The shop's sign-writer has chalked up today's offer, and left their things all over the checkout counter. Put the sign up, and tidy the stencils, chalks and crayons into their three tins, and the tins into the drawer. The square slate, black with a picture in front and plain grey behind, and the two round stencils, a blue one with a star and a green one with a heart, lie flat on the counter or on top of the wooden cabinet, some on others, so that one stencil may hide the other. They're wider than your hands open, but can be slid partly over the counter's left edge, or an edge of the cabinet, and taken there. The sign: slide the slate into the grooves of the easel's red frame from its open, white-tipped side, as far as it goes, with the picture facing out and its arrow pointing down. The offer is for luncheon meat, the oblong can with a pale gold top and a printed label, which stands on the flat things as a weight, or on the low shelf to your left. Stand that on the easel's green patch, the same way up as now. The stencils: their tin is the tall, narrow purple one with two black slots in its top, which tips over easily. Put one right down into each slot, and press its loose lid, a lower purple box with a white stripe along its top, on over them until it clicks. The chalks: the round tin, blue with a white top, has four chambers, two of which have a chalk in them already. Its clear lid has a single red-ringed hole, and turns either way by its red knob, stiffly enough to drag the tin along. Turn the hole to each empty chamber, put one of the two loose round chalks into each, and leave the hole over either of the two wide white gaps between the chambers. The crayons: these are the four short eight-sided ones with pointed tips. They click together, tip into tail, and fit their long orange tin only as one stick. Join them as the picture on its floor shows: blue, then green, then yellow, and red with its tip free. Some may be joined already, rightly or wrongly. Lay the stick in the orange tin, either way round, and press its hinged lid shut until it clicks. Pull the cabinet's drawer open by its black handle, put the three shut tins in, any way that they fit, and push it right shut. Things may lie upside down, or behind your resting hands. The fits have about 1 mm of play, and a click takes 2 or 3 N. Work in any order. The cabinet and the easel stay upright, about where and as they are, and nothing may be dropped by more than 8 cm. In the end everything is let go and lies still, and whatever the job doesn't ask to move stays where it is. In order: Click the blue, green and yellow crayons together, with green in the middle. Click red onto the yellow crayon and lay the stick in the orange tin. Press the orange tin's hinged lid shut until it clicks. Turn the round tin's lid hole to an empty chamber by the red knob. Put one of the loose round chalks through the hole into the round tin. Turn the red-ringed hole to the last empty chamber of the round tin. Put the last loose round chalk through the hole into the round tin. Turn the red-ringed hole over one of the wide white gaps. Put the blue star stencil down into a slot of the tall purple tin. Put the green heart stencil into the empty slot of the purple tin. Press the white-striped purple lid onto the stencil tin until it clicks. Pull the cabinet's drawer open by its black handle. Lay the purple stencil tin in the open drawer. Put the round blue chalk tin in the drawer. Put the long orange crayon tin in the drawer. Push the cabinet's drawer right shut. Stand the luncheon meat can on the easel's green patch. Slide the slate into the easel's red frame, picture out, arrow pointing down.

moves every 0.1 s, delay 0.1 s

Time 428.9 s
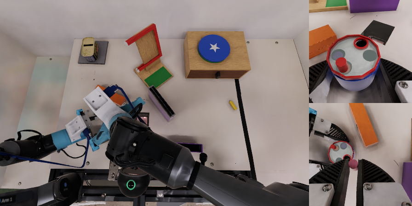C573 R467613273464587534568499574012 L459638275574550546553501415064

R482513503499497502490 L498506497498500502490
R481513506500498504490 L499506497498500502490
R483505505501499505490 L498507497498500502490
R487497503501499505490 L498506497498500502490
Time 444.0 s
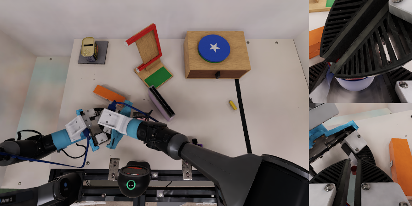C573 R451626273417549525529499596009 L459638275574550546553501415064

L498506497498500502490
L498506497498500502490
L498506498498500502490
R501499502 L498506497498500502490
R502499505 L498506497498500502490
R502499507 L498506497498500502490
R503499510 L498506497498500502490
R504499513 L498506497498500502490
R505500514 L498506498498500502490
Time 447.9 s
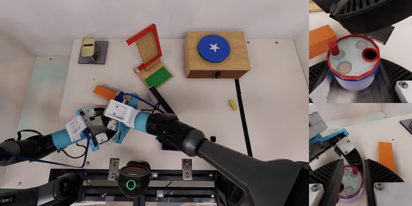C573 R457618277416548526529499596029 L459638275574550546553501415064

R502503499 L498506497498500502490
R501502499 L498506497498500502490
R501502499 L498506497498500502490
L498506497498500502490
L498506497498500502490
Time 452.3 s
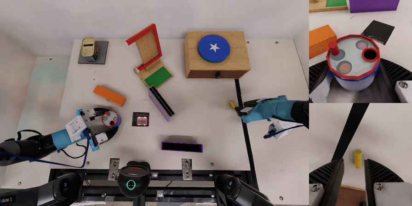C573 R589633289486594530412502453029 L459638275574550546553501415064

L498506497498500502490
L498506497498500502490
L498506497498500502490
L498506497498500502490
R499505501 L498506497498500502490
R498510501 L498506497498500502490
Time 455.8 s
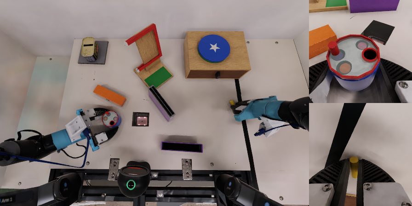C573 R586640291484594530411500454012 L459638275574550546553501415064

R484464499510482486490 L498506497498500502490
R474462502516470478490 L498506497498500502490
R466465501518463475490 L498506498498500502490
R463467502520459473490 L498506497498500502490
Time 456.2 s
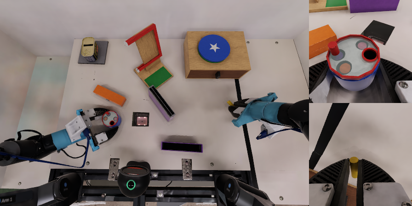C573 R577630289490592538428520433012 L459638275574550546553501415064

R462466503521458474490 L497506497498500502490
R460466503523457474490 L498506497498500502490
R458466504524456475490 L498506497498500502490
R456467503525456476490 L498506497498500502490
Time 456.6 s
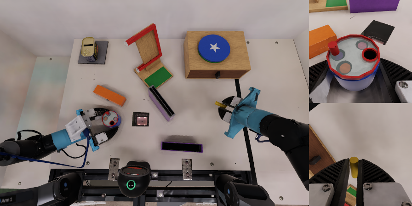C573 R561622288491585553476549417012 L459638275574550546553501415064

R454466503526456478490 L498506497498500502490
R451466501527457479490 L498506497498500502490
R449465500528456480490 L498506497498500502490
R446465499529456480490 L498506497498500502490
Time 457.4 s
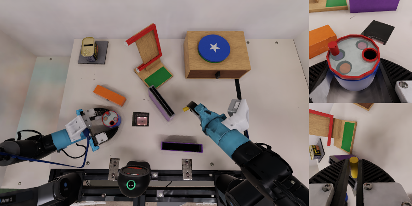C573 R528609282462562568563572470012 L459638275574550546553501415064

R435468491532457483490 L498506497498500502490
R432471489532458483490 L498506497498500502490
R429471489533458484490 L498506497498500502490
R426471489535458485490 L498506497498500502490
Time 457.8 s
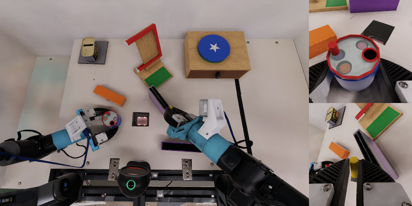C573 R506604276439552560578554531012 L459638275574550546553501415064

R424472488535457486490 L498506497498500502490
R421479486535457487490 L498506498498500502490
R420485484534457488490 L498506497498500502490
R427500485529460489490 L498506497498500502490
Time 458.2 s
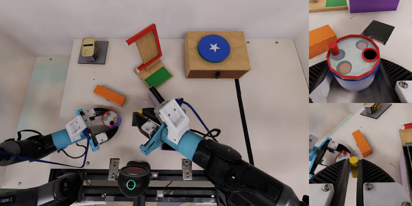C573 R483603271423547544558523578012 L459638275574550546553501415064

R435511486523464490490 L498506498498500502490
R455520491514475491490 L498506498498500502490
R471523494507484493490 L498506497498500502490
R476514500504492497490 L498506497498500502490
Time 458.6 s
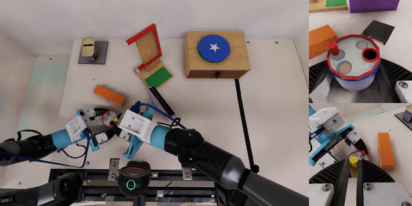C573 R469614267419553526533503594012 L459638275574550546553501415064

R474505505503496501490 L498506497498500502490
R470498508503497504490 L497506498498500502490
R469495509503498505490 L498506497498500502490
R476491507502499505490 L498506497498500502490
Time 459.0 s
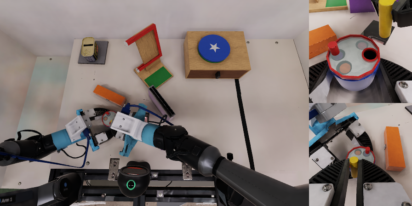C573 R463621268421556524530501595012 L459638275574550546553501415064

R484487504502499505490 L498506497498500502490
R489484503502499505490 L498506497498500502490
R490483502503499505490 L498506497498500502490
R490483502503499505490 L498506497498500502490
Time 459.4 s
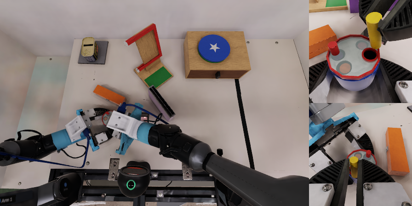C573 R461622269420556524530501595012 L459638275574550546553501415064

R490483502502499505490 L498506498498500502490
R492486502502499504490 L498506498498500502490
R495490501 L498506497498500502490
R498495500 L498506497498500502490
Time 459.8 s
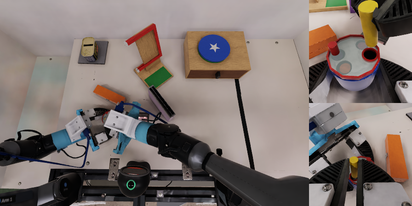C573 R459619269418552525529501596012 L459638275574550546553501415064

R499497500 L498506497498500502490
R500497500 L498506498498500502490
R500497500 L498506497498500502490
R500498500 L498506497498500502490
L498506497498500502490
L498506498498500502490
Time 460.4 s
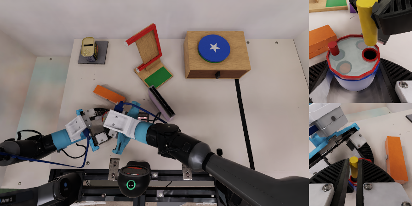C573 R459618269418552525529500596012 L459638275574550546553501415064

L498506498498500502490
R500502499 L497506498498500502490
R500506499500500501490 L498506497498500502490
R501506499 L498506497498500502490
R502510498500500501490 L498506497498500502490
R504517497 L498506497498500502490
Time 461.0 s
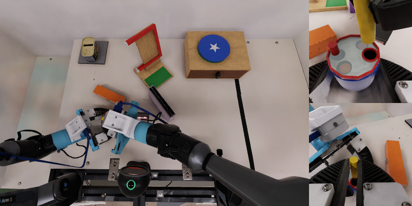C573 R458616269416549525529500596012 L459638275574550546553501415064

R504518497 L498506497498500502490
R504516497 L498506497498500502490
R504513497 L498506497498500502490
R504511497 L498506497498500502490
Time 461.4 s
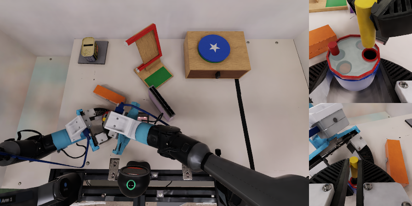C573 R458618269416548526529499596012 L459638275574550546553501415064

R504512497 L498506497498500502490
R504511498 L498506497498500502490
R503510498 L498506498498500502490
R502506499 L498506497498500502490
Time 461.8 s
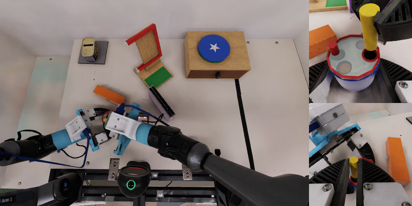C573 R459620269417549525529500596012 L459638275574550546553501415064

R501503500 L498506497498500502490
L498506498498500502490
L498506498498500502490
L498506497498500502490
R500503500 L498506497498500502490
R500506500 L498506497498500502490
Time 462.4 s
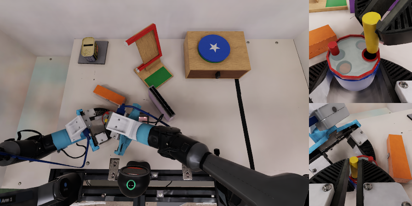C573 R459621269417550525529500596012 L459638275574550546553501415064

R500507500 L498506497498500502490
R500506501 L498506497498500502490
R500503500 L498506497498500502490
L498506498498500502490
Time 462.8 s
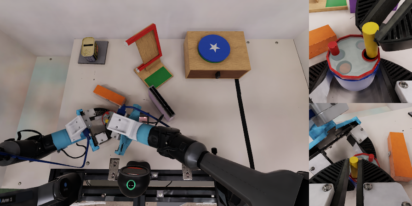C573 R459623268417550525529501596012 L459638275574550546553501415064

R500500500 L498506498498500502490
R499500501 L498506497498500502490
R499501501 L498506497498500502490
R498501501 L498506497498500502490
R498501501 L498506497498500502490
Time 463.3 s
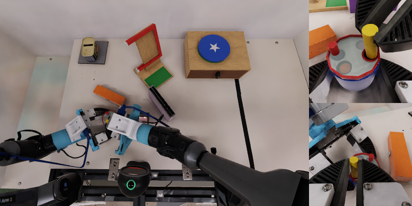C573 R459623269417550525529500596012 L459638275573550546553501415064

R498501501 L498506498498500502490
R498501501 L498506498498500502490
R499502501 L498506497498500502490
L498506497498500502490
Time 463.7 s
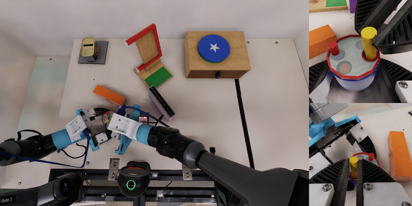C573 R459624269417550525529500596012 L459638275574550546553501415064

L498506498498500502490
L498506498498500502490
R499498500 L498506497498500502490
L498506497498500502490
L498506498498500502490
L498506498498500502490
L498506497498500502490
R501501501 L498506497498500502490
R502502502 L498506497498500502490
R504504503500501499490 L498506497498500502490
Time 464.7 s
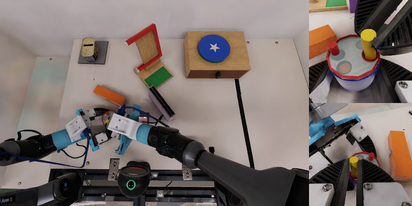C573 R459624269417550525529500596012 L459638275574550546553501415064

R505505503 L498506497498500502490
R505505501500501501490 L498506497498500502490
R504506500500500503490 L497506498498500502490
R503505500501500505490 L498506497498500502490
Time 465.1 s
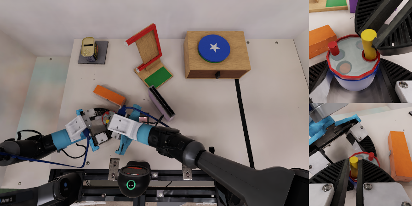C573 R459624269416549525528500596012 L459638275573550546553501415064

R503505500501500505490 L498506497498500502490
R503504500502500506490 L498506497498500502490
R502504499502500506490 L498506497498500502490
R502503498502500506490 L498506497498500502490
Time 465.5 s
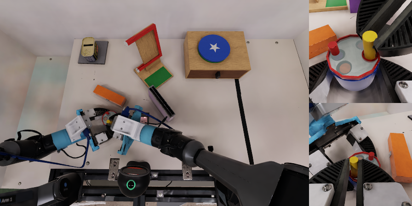C573 R459625269413542526528500596012 L459638275573550546553501415064

R501503499502500506490 L498506497498500502490
R501503499501500505490 L498506498498500502490
R501503500 L498506497498500502490
R501502500 L498506497498500502490
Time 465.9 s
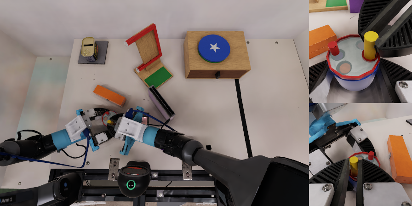C573 R459626269411537527529500596012 L459638275573550546553501415064

L498506497498500502490
L498506497498500502490
L498506497498500502490
L498506497498500502490
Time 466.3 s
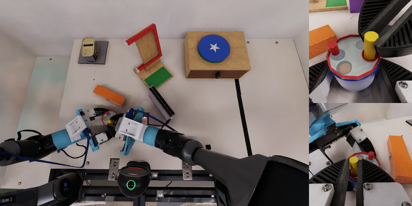C573 R459626269411536527529500596012 L459638275573550546553501415064

L498506497498500502490
L498506497498500502490
L498506498498500502490
R500501499500500499514 L498506497498500502490
R500501499500500499509 L498506497498500502490
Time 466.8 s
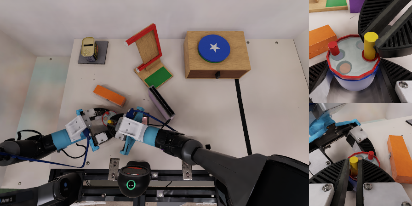C573 R459626269411536527529500596013 L459638275573550546553501415064

R500501500500500499506 L498506497498500502490
L498506497498500502490
L498506497498500502490
L498506497498500502490
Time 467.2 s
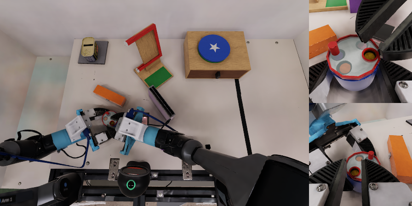C573 R459626269411537527529500596021 L459638275573550546553501415064

L498506497498500502490
L498506497498500502490
L498506497498500502490
L498506497498500502490
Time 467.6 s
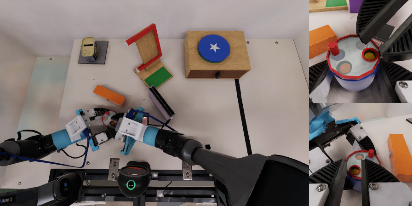C573 R460627269411538526529500596021 L459638275573550546553501415064

R505492499 L498506497498500502490
R509486497 L498506497498500502490
R514481495 L498506497498500502490
R516482494 L498506497498500502490
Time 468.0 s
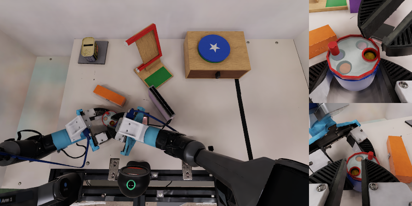C573 R461623268411537527528499596021 L459638275573550546553501415064

R513489496 L498506498498500502490
R509496498 L498506497498500502490
R505500499 L498506497498500502490
R504502500 L498506497498500502490
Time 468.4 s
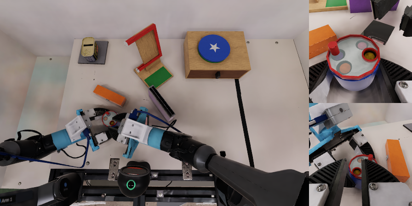C573 R463620267411537526528499596021 L459638275573550546553501415064

R504501500 L498506497498500502490
R504501500 L498506497498500502490
R503500500 L498506497498500502490
L498506497498500502490
L498506497498500502490
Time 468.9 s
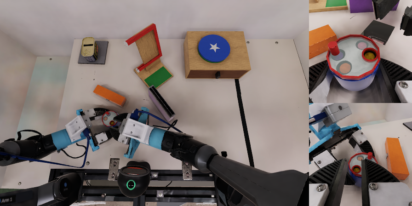C573 R464620267411537526528500596021 L459638275573550546553501415064

L498506497498500502490
L498506497498500502490
R491500511500500501500 L498506497498500502490
R482500523501500503500 L498506497498500502490
R476499531501500504500 L498506497498500502490
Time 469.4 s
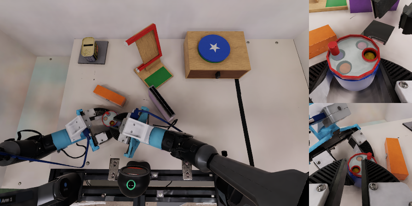C573 R463620268411537526528500596021 L459638275573550546553501415064

R474498532502499505500 L498506498498500502490
R481496521501499504500 L498506497498500502490
R488496510501499503500 L498506497498500502490
R493497503 L498506497498500502490
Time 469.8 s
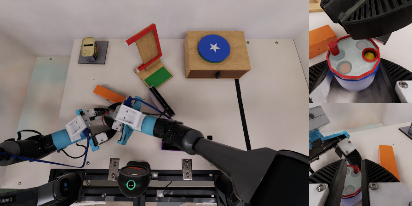C573 R457620277410534527529500596021 L459638275573550546553501415064

R494498501 L498506497498500502490
R495498501 L498506497498500502490
R495497501 L498506497498500502490
R495497501 L498506497498500502490
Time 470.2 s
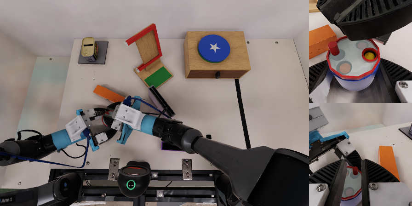C573 R457621277410534527529500596021 L459638275573550546553501415064

R497498500 L498506497498500502490
L498506498498500502490
L498506497498500502490
L498506497498500502490
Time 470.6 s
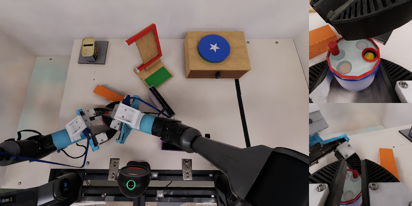C573 R456620277409533527528500596021 L459638275573550546553501415064

L498506497498500502490
R498506501 L498506497498500502490
R495511502 L498506497498500502490
R493515503 L498506498498500502490
R493516503 L498506497498500502490
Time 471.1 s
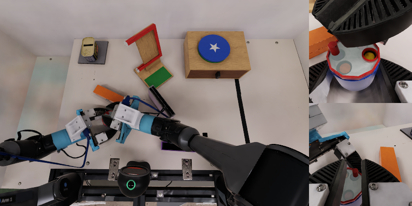C573 R455623278409534526528500596021 L459638275573550546553501415064

R495509502 L498506497498500502490
R497503501 L498506497498500502490
R498499501 L498506497498500502490
R498497501 L498506498498500502490
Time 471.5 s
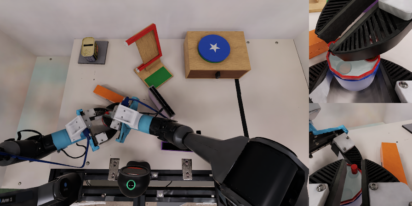C573 R454626278409534526528500596021 L459638275573550546553501415064

R499498501 L498506498498500502490
L498506497498500502490
L498506497498500502490
L498506497498500502490
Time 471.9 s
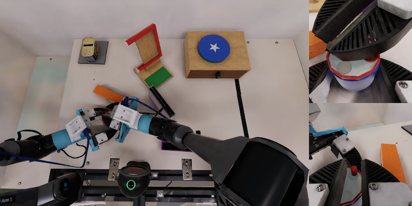C573 R454626278409533527528500596021 L459638275573550546553501415064

R500500500500499500486 L498506498498500502490
R500500500500499500486 L498506497498500502490
R500500500500500500493 L498506497498500502490
L498506498498500502490
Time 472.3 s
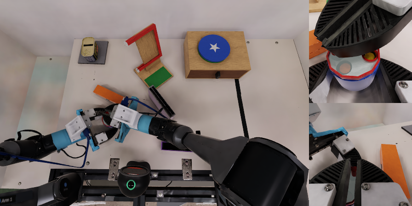C573 R454626278409533527528500596009 L459638275573550546553501415064

L498506497498500502490
L498506497498500502490
L498506497498500502490
L498506497498500502490
R502501502 L498506497498500502490
R503502505 L498506498498500502490
R505502504 L498506497498500502490
R507502505 L498506497498500502490
R510503504 L498506497498500502490
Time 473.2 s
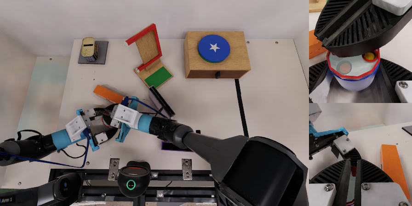C573 R454626278409533526527500596009 L459638275573550546553501415064

R512503502 L498506497498500502490
R513503500 L498506497498500502490
R514503498 L498506497498500502490
R513502496 L498506497498500502490
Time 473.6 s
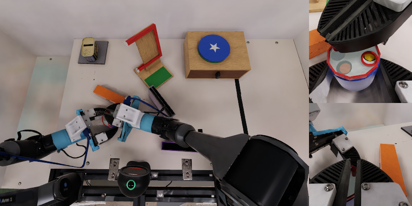C573 R455626279409532526527500596009 L459638275573550546553501415064

R512501495 L498506497498500502490
R508501495 L498506497498500502490
R506501496 L498506497498500502490
R505501496 L498506497498500502490
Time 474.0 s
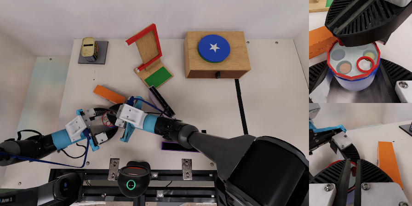C573 R458626279409532526528500596009 L459638275573550546553501415064

R505501497 L498506497498500502490
R505500497 L498506497498500502490
R504501497 L498506497498500502490
R503500498 L498506498498500502490
